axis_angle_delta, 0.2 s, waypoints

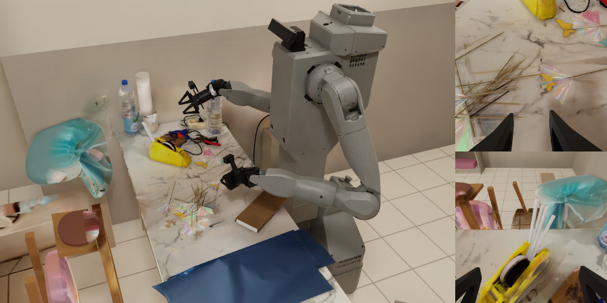R 450 -413 274, 93 -3 -37, -3 -100 1, 89. L 389 26 129, 31 -77 -55, -92 -38 1, 33. Camera 896 1432 1300, -29 -77 -56, -94 35 0

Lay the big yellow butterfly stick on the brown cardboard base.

right position: 0.0 0.1 0.2; rotation: 0.40 0.27 0.87 1.5
left position: -2.3 -8.7 -0.7; rotation: 0.39 0.06 -0.92 19.3; gripper: 3.2
